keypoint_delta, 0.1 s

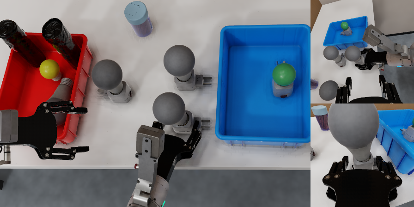R -126 834 281, 29 37 88, 95 -2 -30, 59. L -267 662 224, 80 58 15, 2 23 -97, 56. Camera 870, -19 91 36, 98 21 0

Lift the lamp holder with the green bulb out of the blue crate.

R500500500495500501503500498 L497503507505488495498509489
